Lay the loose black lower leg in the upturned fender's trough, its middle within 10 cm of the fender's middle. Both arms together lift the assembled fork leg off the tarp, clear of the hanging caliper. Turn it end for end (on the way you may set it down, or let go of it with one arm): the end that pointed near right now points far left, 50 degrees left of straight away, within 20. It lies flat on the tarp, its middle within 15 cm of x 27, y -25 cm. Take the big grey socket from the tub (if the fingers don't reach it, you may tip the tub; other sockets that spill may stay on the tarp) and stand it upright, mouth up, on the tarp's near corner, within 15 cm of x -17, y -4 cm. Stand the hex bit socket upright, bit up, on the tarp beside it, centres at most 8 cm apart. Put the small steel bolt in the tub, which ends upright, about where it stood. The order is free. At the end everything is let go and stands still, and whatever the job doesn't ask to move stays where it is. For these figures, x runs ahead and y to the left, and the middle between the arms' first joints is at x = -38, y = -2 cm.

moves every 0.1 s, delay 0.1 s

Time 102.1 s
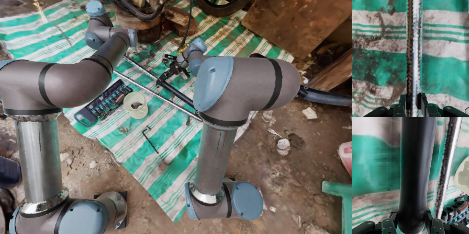C565 R489679394435575489452448429044 L426676442508598520441521422026

R496494506 L503509492
R497494504 L503510494
R501494500 L500510498
R501494500 L501510499
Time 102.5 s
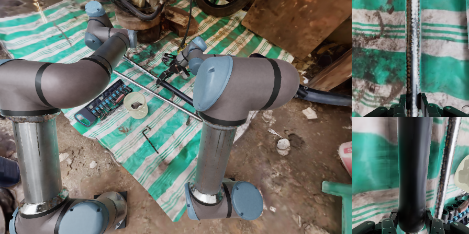C565 R489678395436576488451448430044 L425675442507597521441522422026

R501494500 L501510499
R501495500 L500511499
R500495501 L499511498
R500495501 L498511498
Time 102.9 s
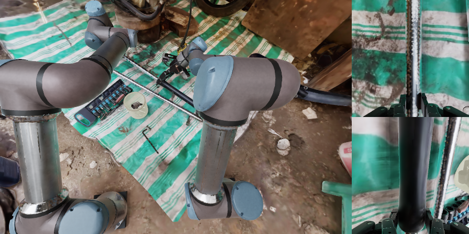C565 R489678395435576489451448430044 L426675442508598521441521422026

R499495502 L498511498
R499495502 L498511498
R499495502 L498511498
R499495502 L498511497
R499496502 L498511497
R499496502 L498511497
R499496502 L498511497
R500496502 L498511497
R500496502 L498509497
R500496502 L498506498
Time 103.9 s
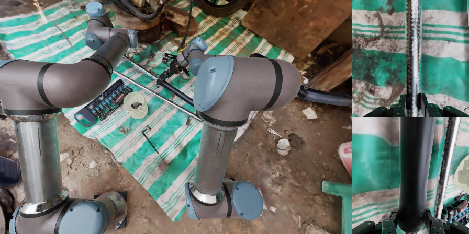C565 R489678395435575489452448430044 L426676442508598520441521422026

R499496502 L499503498
R499496502
R499496502
R500496502 L500498500
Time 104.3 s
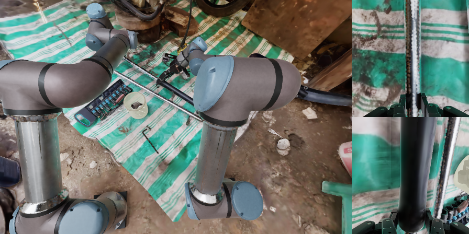C565 R489678395435575489452448430044 L425678441508598519441520422026

R500496502 L501497501
R500496502 L501497501
R500496502 L501497501
R499494502 L501496501
R499493502 L501494501
R499489502 L501491501
R500486502 L501487502
R500480502 L501481502
R500476503 L501475503
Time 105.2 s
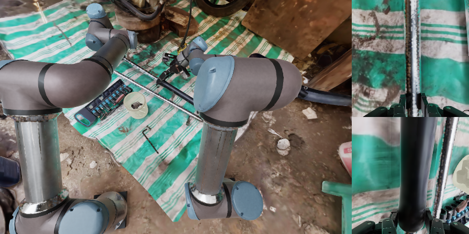C565 R489677394435575489452448430044 L425678441508598518441519422026

R500470503 L501468503
R500465503 L501463503
R499460502 L500458502
R499456501 L500455502
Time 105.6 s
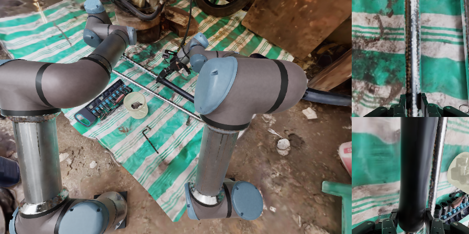C565 R489671394435575489452448430044 L425672441508598518441519422026

R494453497 L495452498
R489451493 L491450494
R481452485 L482450487
R473453479 L474451481
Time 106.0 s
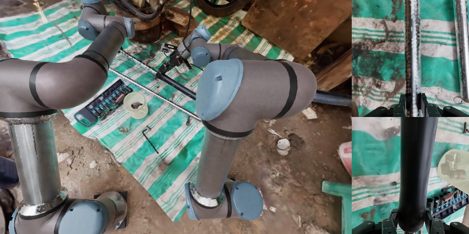C565 R488662394435575489452448430044 L424663440508598518441519422026

R467456474 L468453475
R463458470 L464456471
R461460467 L462457469
R460460466 L461457468
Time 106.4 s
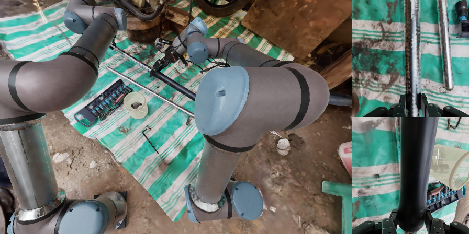C565 R481652388435575489452448429044 L417652435508598518441520422026

R459460466 L460458467
R459460465 L460458467
R459461465 L460458467
R459461465 L460458467
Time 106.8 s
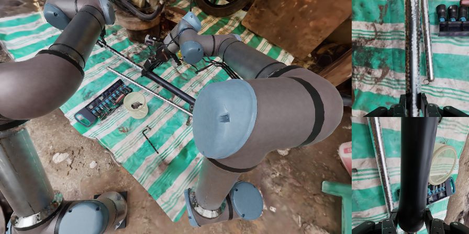C565 R472643380435575489452448429044 L408643427508598518441520422026

R459461465 L460458467
R459461465 L459458467
R464465469 L464462471
R468469473 L469466475
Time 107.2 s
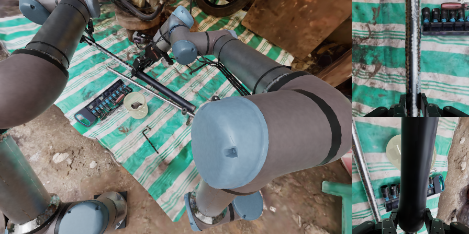C565 R462634372435576489452448429044 L398635419508598518441520422026

R478477482 L478475482
R486484489 L485482489
R492490494 L491488494
R496493498 L495491498
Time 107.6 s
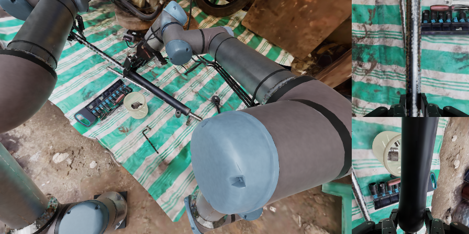C565 R456629367435575489452448429044 L392629414508598518441520422026

R498495499 L497493499
R499496500 L498494500
R499496500 L499494501
R499496501 L499494501
R499496501 L499494501501500501524
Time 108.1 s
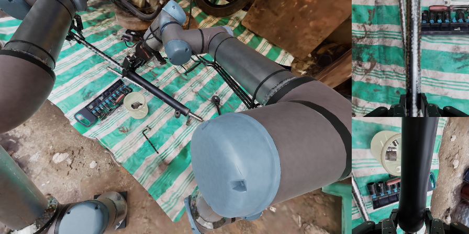C565 R455628366435575489452448429044 L392629413508598518441520422026

R499496501 L499494501501500501524
R499496501 L499494501501500501524
R499496501 L499494501501500501524
R499496501 L500494501501500500521
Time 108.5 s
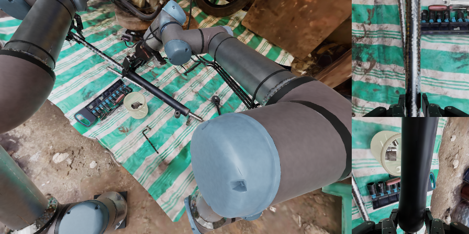C565 R455628366435575489452448430044 L391629413508598518441519422038

R499496501 L500494501
R499496501 L500488500
R499496501 L499483498
R499497501 L498468493
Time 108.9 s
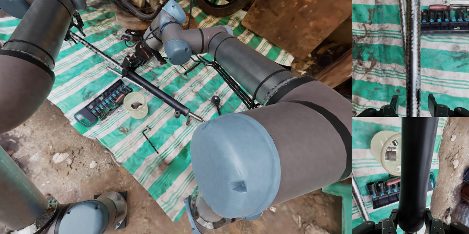C565 R455628366435575489451448430044 L391627413508598519441520422050

L497455489
L496443479498502501500
L496435471497505502500
L496434460494509503500
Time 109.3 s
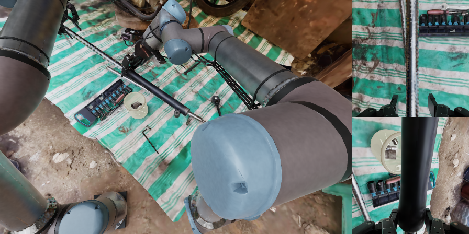C565 R455627366435575490452449429044 L391617411508598519440520422050

L496435451493512504500
L497437444491514505493
L498439440490515506493
L498441438490516506491
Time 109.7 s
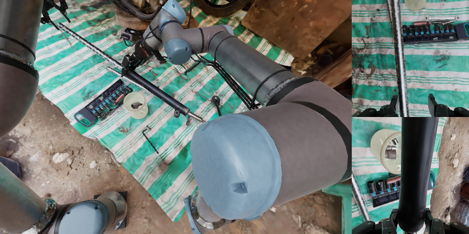C565 R455627366435575490452449429044 L390601400506599513433514427050

L499441437490517506490
L500449445491515506495
L500457453492513505500
L500471467494509503500
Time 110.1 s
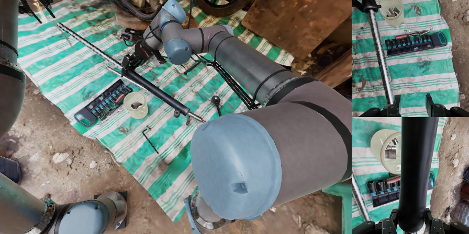C565 R455627366435575490452449429044 L390586386502600505423504436041

L500483480496506502500
L500491489498503501500
L500497495
L500499498
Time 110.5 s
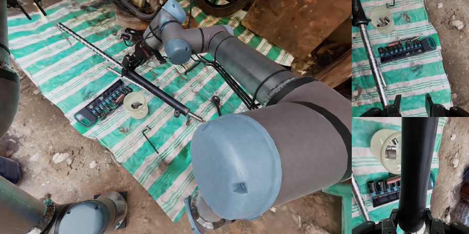C565 R455627366435575490452449429044 L389581380500600501420500441040

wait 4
R501500500501496500490
R501500500502493500490
R501500499503486499490
R501499500505480499490
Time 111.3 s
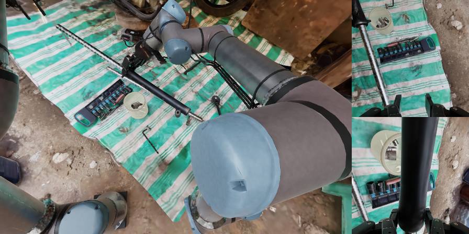C565 R455628366435575488454449428044 L389580379499600501419500441040

R501499500505475499490
R500499499506471499490
R500499499506469499490
R500499499506468498490
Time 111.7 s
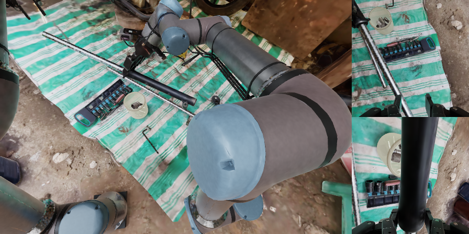C565 R455628366439577479468452418044 L389580379499600501419500441040

R500499499507468498490
R501499499507467498490
R501499499507467498490
R501499499506467498490
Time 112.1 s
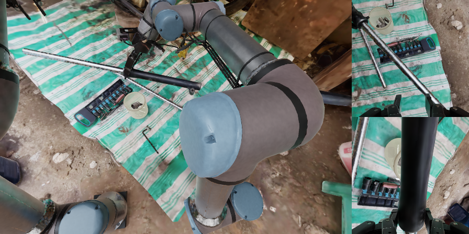C565 R455628366448579468490457410044 L389580379499600501419500441040

R501499499506467498490
R501499498506467498490
R502499498506467499490
R502499499506467499490
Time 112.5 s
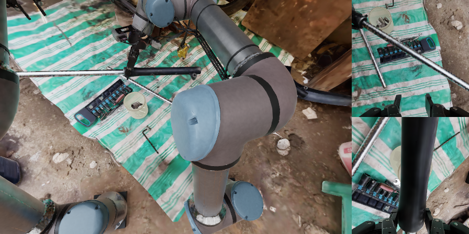C565 R456628366459582460515462409044 L389580379499600501419500441040

R502499499506467499490
R502499499506467498490
R502500499506467500490
R501500499505467501490
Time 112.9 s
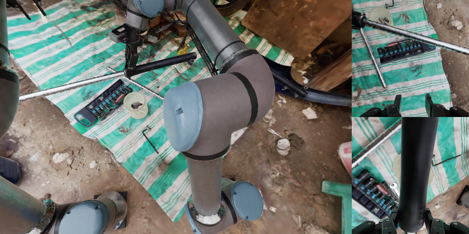C565 R456628366472584454539467414044 L389580379499600501419500441040

R501500499504467503490
R501499499504467504490
R502499499503468504490
R502499499503468505490
